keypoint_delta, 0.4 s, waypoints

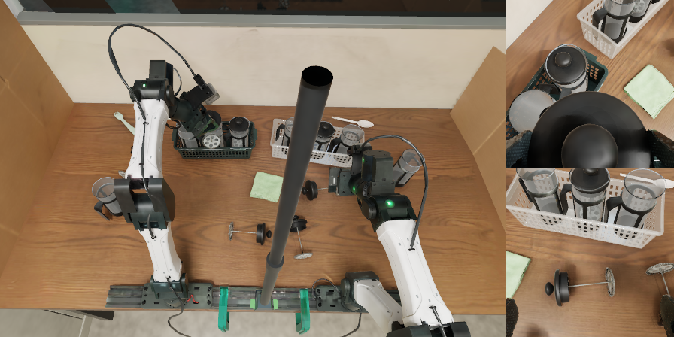R 273 731 445, -5 65 76, 100 0 7, 91. L -121 689 598, 58 73 37, 54 -1 -84, 71. Camera 979, 1 85 53, 100 -1 0

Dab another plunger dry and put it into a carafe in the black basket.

R500500500496500500505500500 L498505504479500535522501466
